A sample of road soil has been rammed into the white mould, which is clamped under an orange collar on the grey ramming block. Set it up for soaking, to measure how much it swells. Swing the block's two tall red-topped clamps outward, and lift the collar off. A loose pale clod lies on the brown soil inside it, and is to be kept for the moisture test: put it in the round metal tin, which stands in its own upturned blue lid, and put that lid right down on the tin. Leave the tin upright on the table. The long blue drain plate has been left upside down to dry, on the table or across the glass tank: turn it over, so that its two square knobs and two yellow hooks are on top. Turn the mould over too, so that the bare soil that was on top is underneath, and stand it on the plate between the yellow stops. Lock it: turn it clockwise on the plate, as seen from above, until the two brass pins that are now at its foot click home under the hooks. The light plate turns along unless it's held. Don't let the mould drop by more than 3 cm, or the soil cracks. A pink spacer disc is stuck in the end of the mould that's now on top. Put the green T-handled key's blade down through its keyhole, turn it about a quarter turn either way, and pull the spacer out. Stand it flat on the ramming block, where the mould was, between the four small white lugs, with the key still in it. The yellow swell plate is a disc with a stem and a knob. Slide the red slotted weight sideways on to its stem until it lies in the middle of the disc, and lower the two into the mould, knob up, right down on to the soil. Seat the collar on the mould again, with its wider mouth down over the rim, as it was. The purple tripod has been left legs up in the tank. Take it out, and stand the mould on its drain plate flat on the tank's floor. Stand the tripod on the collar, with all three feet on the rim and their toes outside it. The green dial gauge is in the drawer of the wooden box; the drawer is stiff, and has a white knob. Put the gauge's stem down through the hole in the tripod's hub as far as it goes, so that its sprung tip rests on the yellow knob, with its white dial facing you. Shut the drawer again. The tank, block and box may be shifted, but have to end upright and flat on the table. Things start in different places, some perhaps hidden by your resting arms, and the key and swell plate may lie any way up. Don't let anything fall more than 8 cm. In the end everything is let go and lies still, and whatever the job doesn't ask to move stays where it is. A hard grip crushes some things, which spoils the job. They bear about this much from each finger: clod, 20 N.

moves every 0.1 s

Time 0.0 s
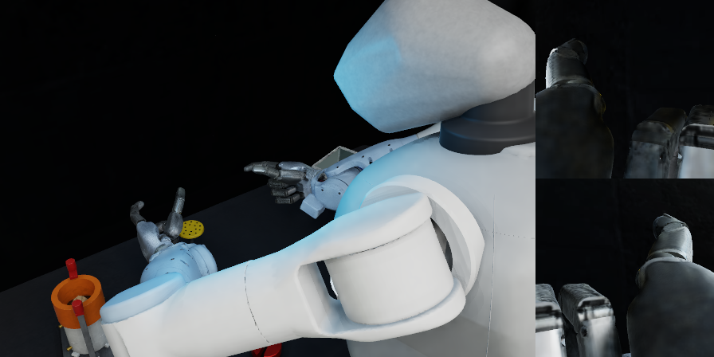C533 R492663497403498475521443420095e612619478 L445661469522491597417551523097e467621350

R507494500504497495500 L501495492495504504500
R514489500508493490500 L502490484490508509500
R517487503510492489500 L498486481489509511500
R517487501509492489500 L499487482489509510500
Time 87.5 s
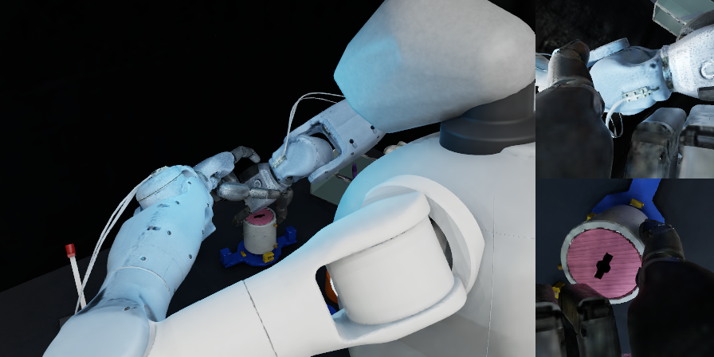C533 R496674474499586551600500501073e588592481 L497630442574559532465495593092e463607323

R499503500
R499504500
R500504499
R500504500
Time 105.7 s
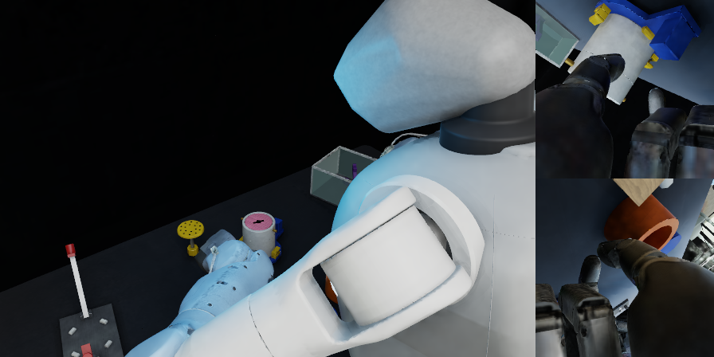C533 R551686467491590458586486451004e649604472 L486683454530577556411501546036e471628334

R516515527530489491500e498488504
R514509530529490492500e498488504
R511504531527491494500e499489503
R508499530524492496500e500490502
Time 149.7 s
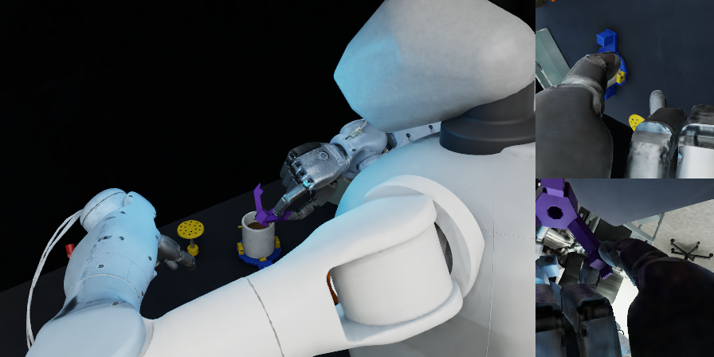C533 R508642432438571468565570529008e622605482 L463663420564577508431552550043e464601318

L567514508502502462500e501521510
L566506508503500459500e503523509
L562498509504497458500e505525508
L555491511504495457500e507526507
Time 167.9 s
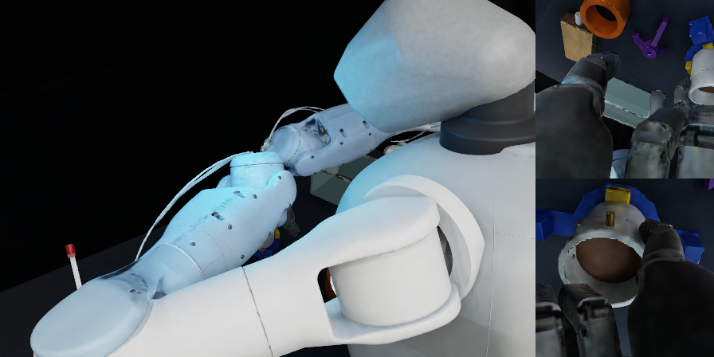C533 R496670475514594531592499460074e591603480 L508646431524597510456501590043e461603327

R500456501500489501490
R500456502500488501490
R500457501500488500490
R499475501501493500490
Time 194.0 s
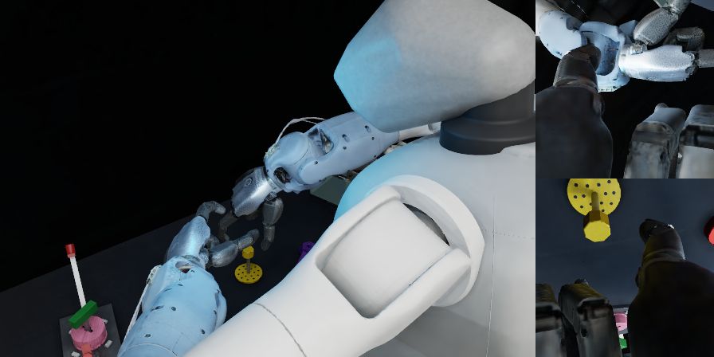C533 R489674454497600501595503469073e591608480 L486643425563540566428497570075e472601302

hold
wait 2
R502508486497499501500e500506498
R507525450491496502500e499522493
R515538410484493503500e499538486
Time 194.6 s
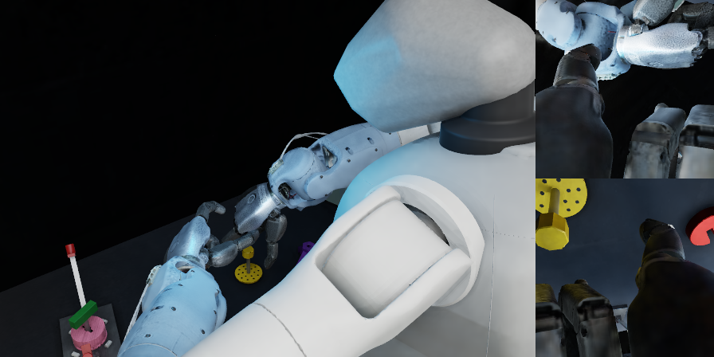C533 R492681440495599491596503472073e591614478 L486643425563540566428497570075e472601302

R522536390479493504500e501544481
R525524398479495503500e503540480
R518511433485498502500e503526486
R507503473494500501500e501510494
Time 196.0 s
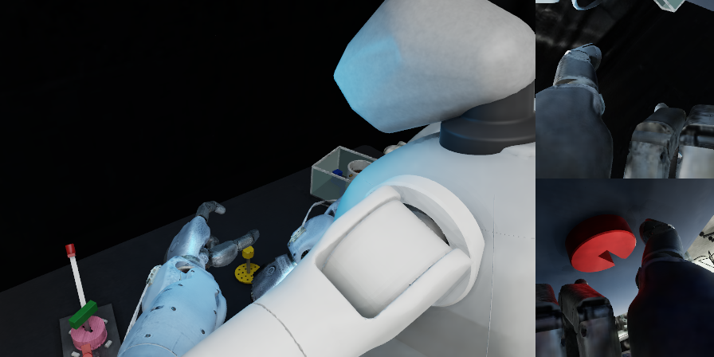C533 R499696405492594467597500478073e591629469 L486643425563540566428497570075e472601302

R500507500
R500506500
R499506500
R500503500500500500465
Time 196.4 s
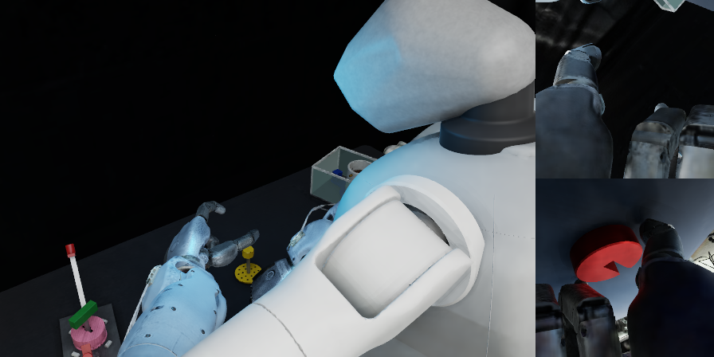C533 R499698405492594467597500478065e591630469 L486643425563540566428497570075e472601302

R500501500500500500465
R500500500500500500488
R500500500500500500488
R500500500500500500488
R500488500
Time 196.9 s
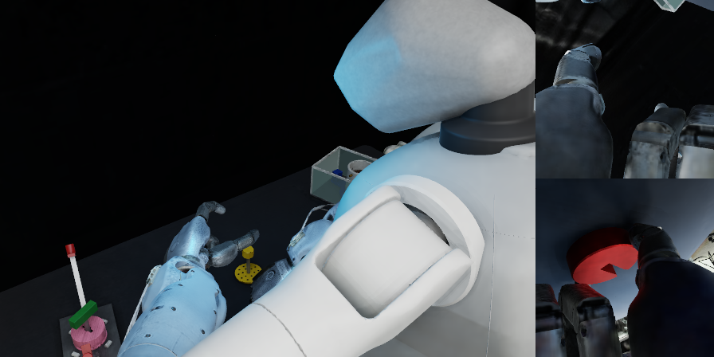C533 R499697405492594467598500478056e591630469 L486643425563540566428497570075e472601302

R500475500
R499483501
R500496501
hold
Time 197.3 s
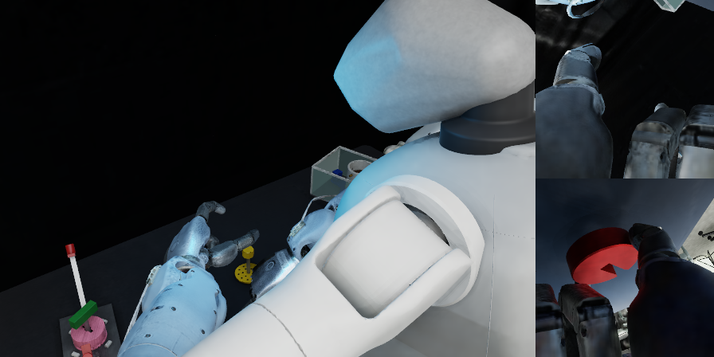C533 R499692405492594467598500478056e592627471 L486643425563540566428497570075e472601302

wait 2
R497494519500504500490e506495505
R493477566501514498490e522482517
R493454614502524498490e539468526
R500435633502528500490e550460525
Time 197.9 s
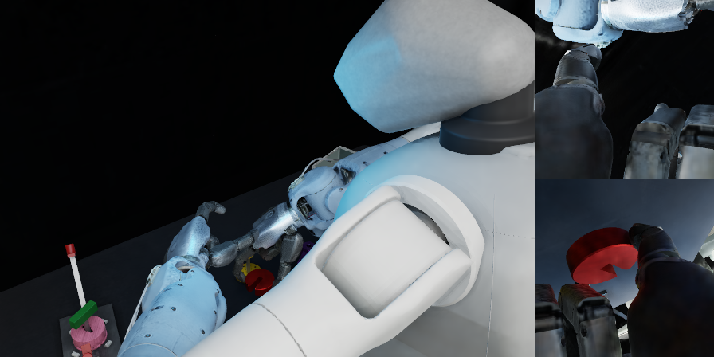C533 R497678439487595470589498454056e602619477 L486643425563540566428497570075e472601302

R510430617502525502490e548463518
R511448574501516503490e533475509
R506479528501506501490e513490503
R501496504
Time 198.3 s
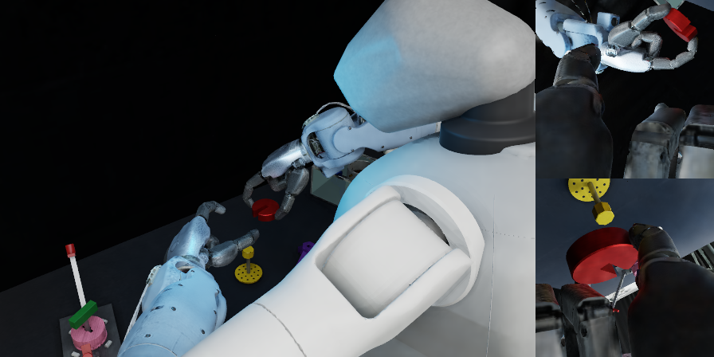C533 R500661465479595475579501438056e614610482 L486643425563540566428497570075e472601302

hold
hold
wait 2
R498525503499501501490e497511497
R498573503e491531489
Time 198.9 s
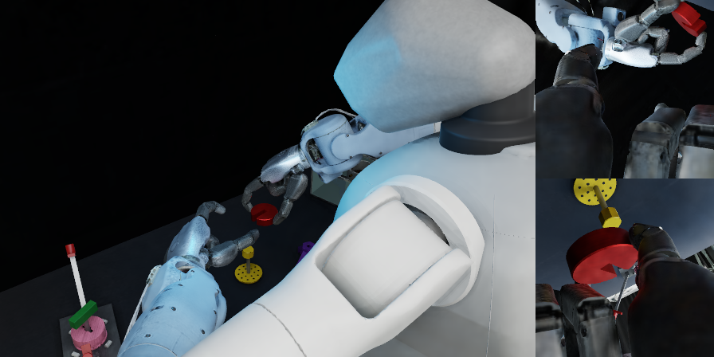C533 R499670466478594475578502437056e613613481 L486643425563540566428497570075e472601302

R503585496500499499490e490535486
R504544493e495518492
R500508498
hold
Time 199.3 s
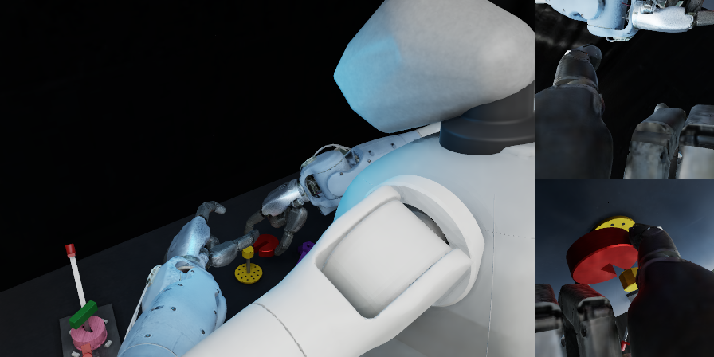C533 R500686465479595475579501438056e611621478 L486643425563540566428497570075e472601302

hold
hold
R497505498
R496510496
R496513495
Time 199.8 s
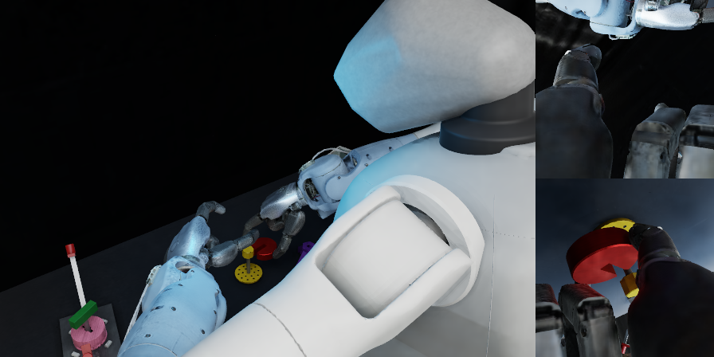C533 R499689464479595475579501438056e609622477 L486643425563540566428497570075e472601302

R495513495499501500490
R495513495
R496513496
R494509493
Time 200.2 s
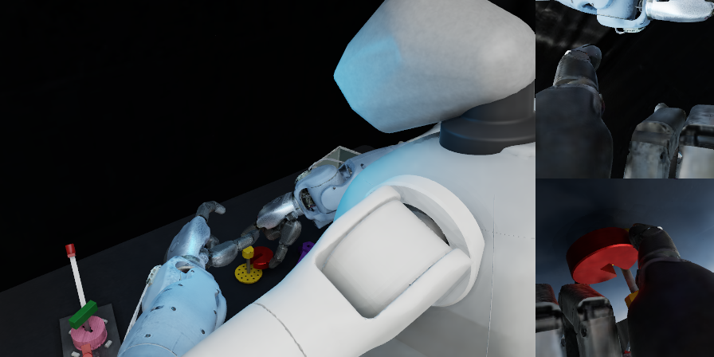C533 R497694462479594475578501437056e606625475 L486643425563540566428497570075e472601302

R491506491
R490505491
R492505492
R491503491
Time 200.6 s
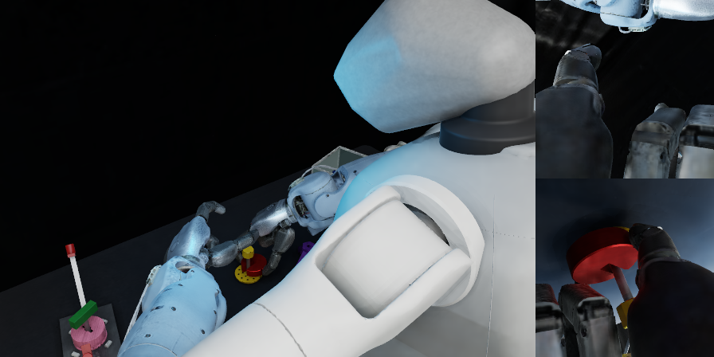C533 R493696458479594475578501438056e602627474 L486643425563540566428497570075e472601302

R490501491
R491500491
R496501495
R499503499
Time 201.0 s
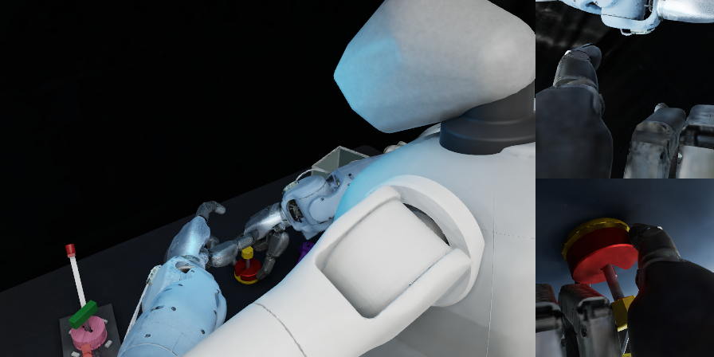C533 R490696456479594475578501438056e600627473 L486643425563540566428497570075e472601302

R500502500500500500523
R500501499500500500523
R500500500500500500514
R501501500
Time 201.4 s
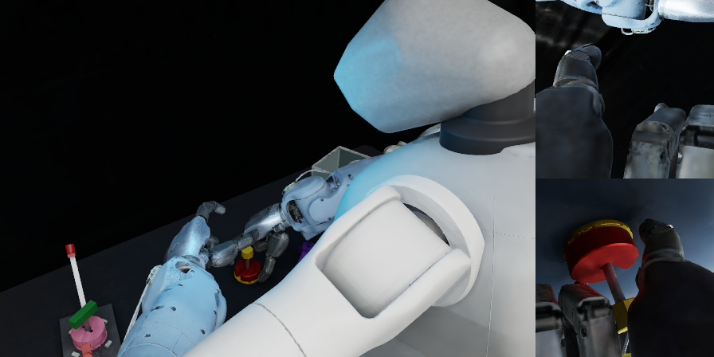C533 R490697456479594475578501438073e600627473 L486643425563540566428497570075e472601302

hold
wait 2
R510481510
R521463519
R519453520
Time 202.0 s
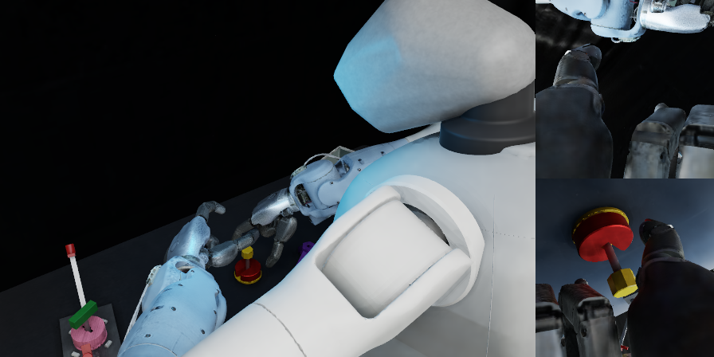C533 R495686460479594474578501438073e606623476 L486643425563540566428497570075e472601302

R514450514
R506470507
R502493503
hold
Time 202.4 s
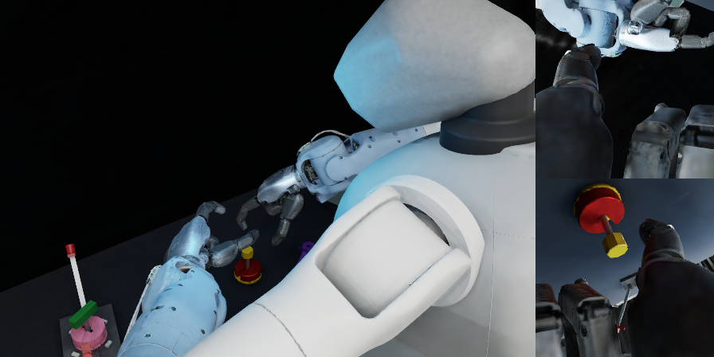C533 R498676463479594475578501438073e611618479 L486643425563540566428497570075e472601302

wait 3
R497500497501497500500e496499501
R488499491503488500500e484495502
R480498485505479499500e471489503
R479498483507474498500e463484502
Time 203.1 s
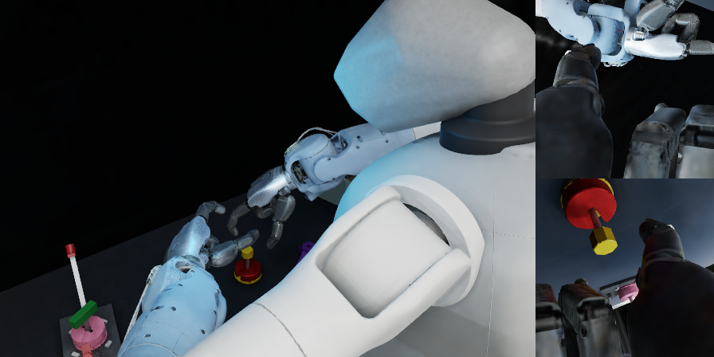C533 R494676459484596475588502452073e604616479 L486643425563540566428497570075e472601302

R483498485509474496500e463481501
R489498491508478495500e468482499
R494498496505486496500e480487499
R498499499502495498500e492495499
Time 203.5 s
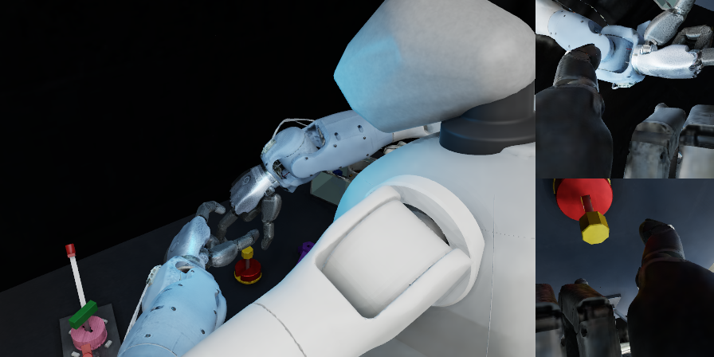C533 R489676455496598482598500481073e592609479 L486643425563540566428497570075e472601302

hold
hold
hold
hold
R499506500500500500466
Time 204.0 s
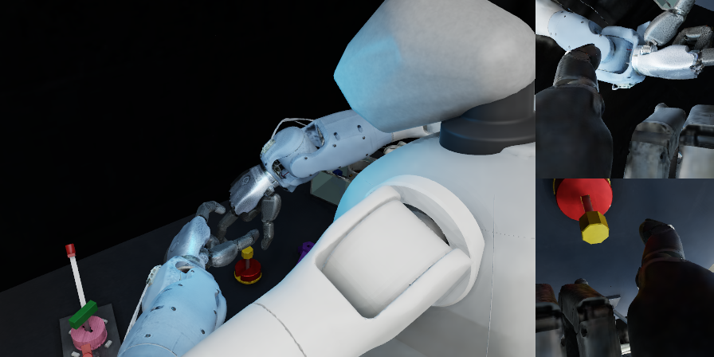C533 R488676455497598482598500482064e591609479 L486643425563540566428497570075e472601302

R500512499500500500466
R500514499500500500487
R500514500
R500514499
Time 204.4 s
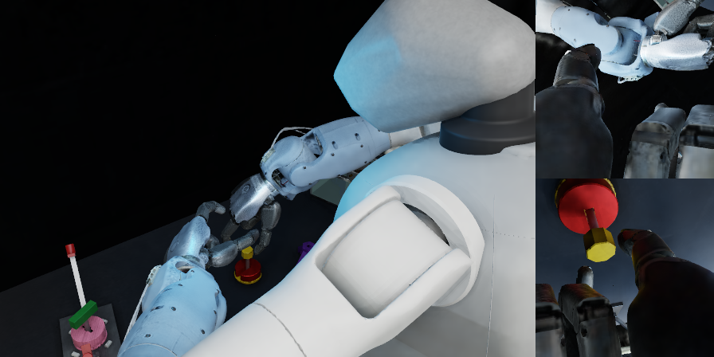C533 R488682455497598483598500482039e590611478 L486643425563540566428497570075e472601302

R500513499
R500507499500500501468
R500502499500500501468
R500500500500500500490
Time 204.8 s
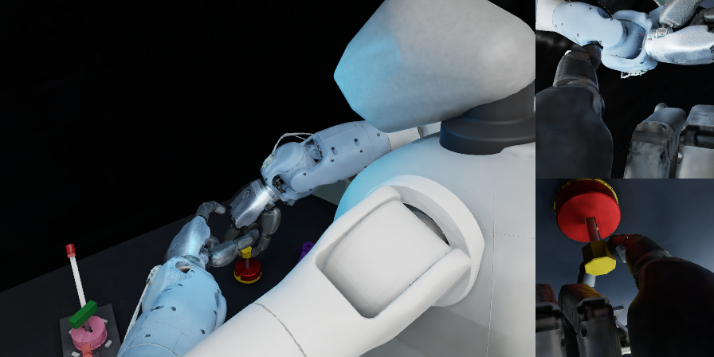C533 R488684454496598482598501482021e590612478 L486643425563540566428497570075e472601302

R500500501500500500490
R500500500500500500490
R500490500503500497490
R500480500506500493490
R503475504506501493490
R507476508506502494490
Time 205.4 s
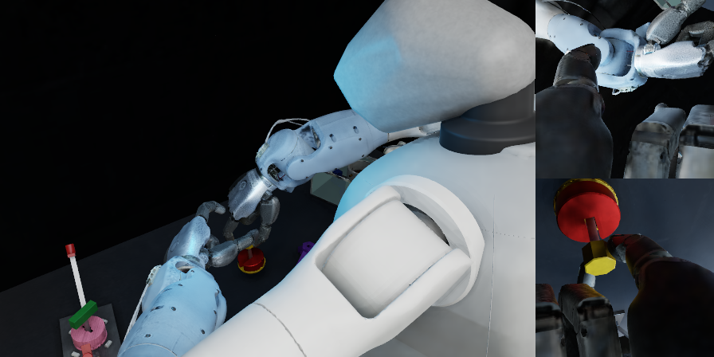C533 R489678455504599489598494481021e588608479 L486643425563540566428497570075e472601302

R513477515504504497490
R516476517501505500490
R518477520500505500490
R518478519500505500490
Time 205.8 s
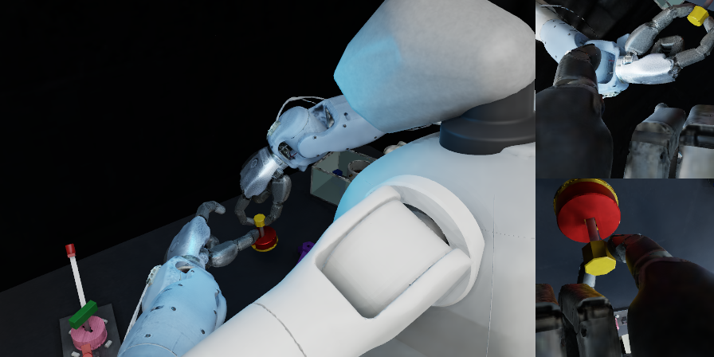C533 R497667462507599492596491474021e597602482 L486643425563540566428497570075e472601302

R519478519500505500490
R519477520500505501490
R518477520500505501490
R518477519500505500490
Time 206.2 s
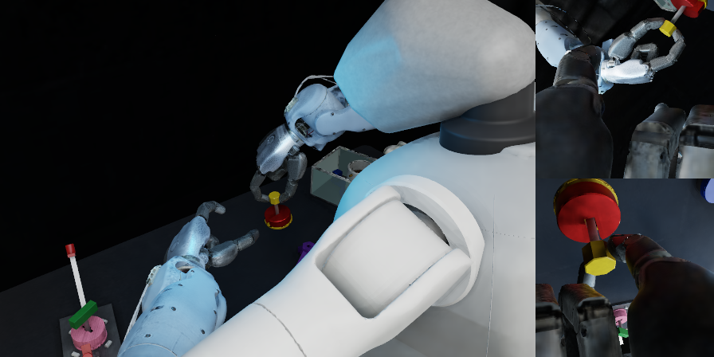C533 R505658471506599491594492467021e607598484 L486643425563540566428497570075e472601302

R518477519500505500490
R518477519500506500490
R518478519500505500490
R518478519500505501490
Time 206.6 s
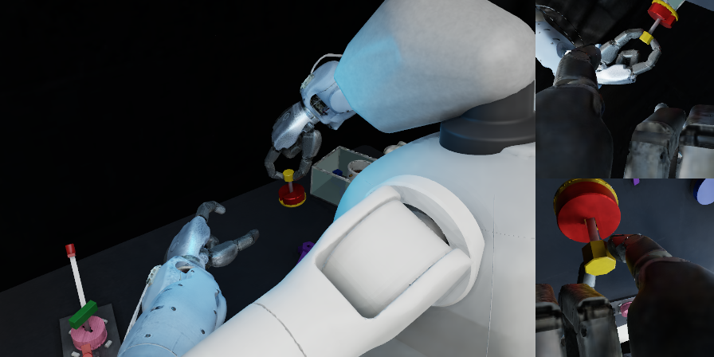C533 R513648479505599491591492460021e616594484 L486643425563540566428497570075e472601302

R519477519500505501490
R519477519500505500490
R518477519500505500490
R518477518500505500490
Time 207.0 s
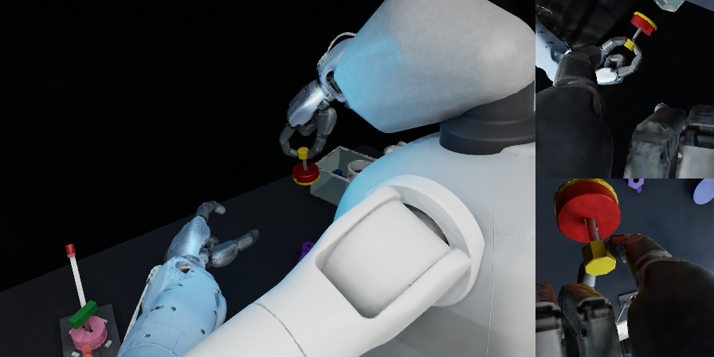C533 R521639487504599491588492453021e624591483 L486643425563540566428497570075e472601302

R510487510500503500490
R502496503
hold
hold
R504503509499502502490e506504499
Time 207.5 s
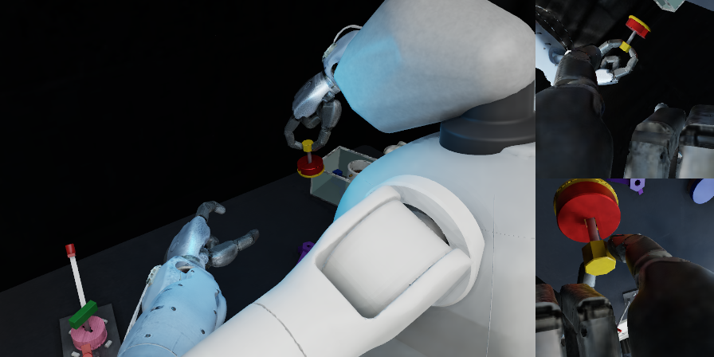C533 R523637489504599490587492451021e628591482 L486643425563540566428497570075e472601302

R518513534498507504490e519512495
R541527563498513505490e533518489
R566537578500515503490e542518483
R585540577502515499490e543512480
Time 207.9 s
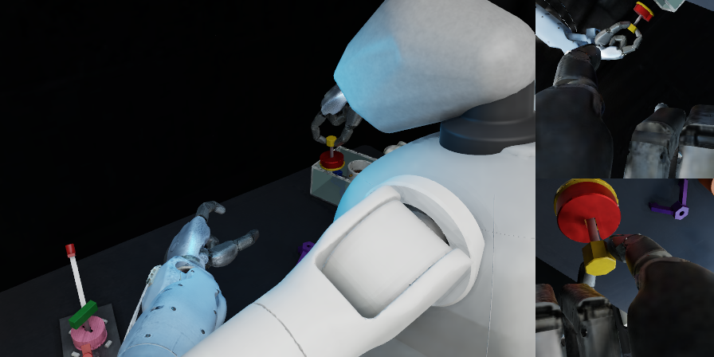C533 R543649516497599490577496437021e640597478 L486643425563540566428497570075e472601302

R586534560503512497490e537505480
R561521535503507497490e524501486
R525508513501502498490e509500495
R504501502
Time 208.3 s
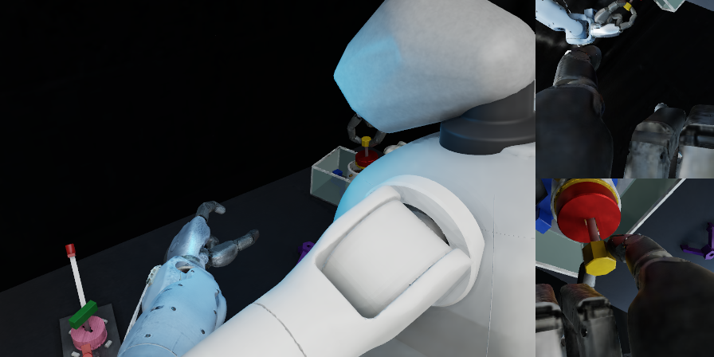C533 R564657529500600493571495430021e649598473 L486643425563540566428497570075e472601302

hold
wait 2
R499501500500500503490
R499502500499500506490
R500503501498499506490
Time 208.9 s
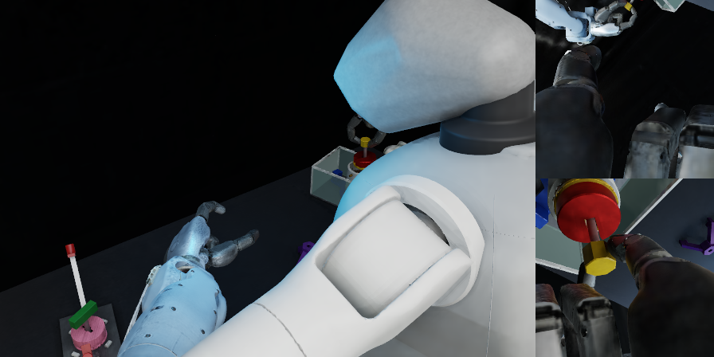C533 R563657529494599492572498431021e650598473 L486643425563540566428497570075e472601302

R500503501498499506490
R499504500499499506490
R500503500499499505490
R500503500
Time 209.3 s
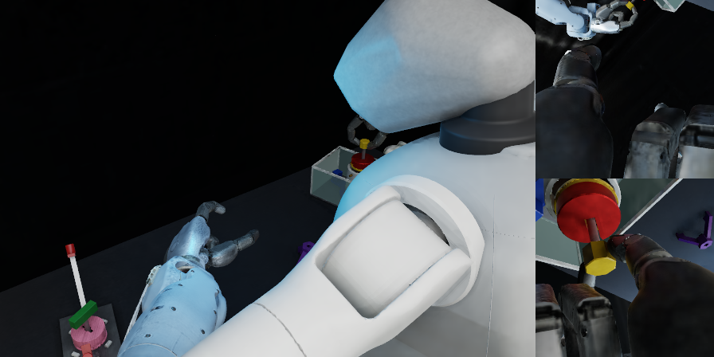C533 R563658529487599489573502432021e650598472 L486643425563540566428497570075e472601302

R500503500
R500504500
R500504500
R500504500
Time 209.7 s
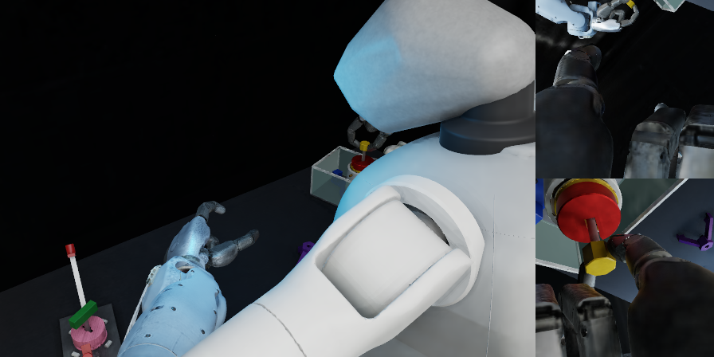C533 R563660529487599489573502432021e650599472 L486643425563540566428497570075e472601302

R500503500
R500504500
R500504500
R500504500
